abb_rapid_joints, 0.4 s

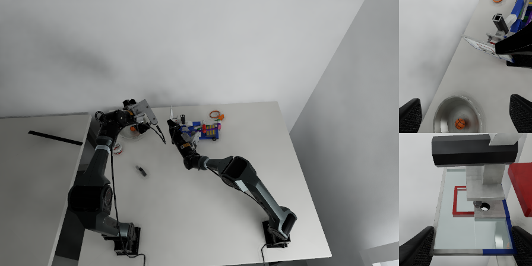R joints 49 136 -87 32 -48 68, 468 130 134, 88 47 -3, -3 -1 -100, 73. L joints -4 88 -80 -21 44 72, 427 229 284, 67 -27 -69, -72 -47 -51, 85. Camera -187 15 1029, 57 -2 -82, -4 -100 -1
T_ROB_R: MoveAbsJ [48.9,136.1,-87.5,32.5,-48.3,67.8], vmax, fine, tool0;
T_ROB_R: g_MoveTo 72.8;
T_ROB_L: MoveAbsJ [-4.3,88.3,-80.1,-20.6,44.1,72.4], vmax, fine, tool0;
T_ROB_L: g_MoveTo 84.8;

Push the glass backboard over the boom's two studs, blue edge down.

T_ROB_R: MoveAbsJ [49.0,135.8,-86.7,30.6,-49.6,68.0], vmax, fine, tool0;
T_ROB_R: g_MoveTo 31.8;
T_ROB_L: g_MoveTo 85.1;
